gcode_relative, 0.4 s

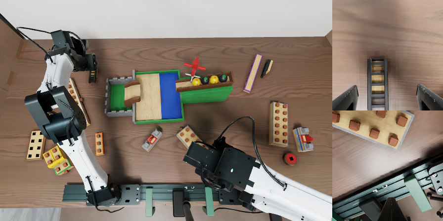R 81 -98 145, 0 0 -100, -48 -88 0, 0. L 552 399 89, 50 0 -87, 3 -100 2, 57. Camera 60 37 806, 34 2 -94, 0 -100 -2

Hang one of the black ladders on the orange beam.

T2 G91 G1 X1.0 Y3.0 Z-8.7 A0.4 B-0.4 C0.5 S57.4
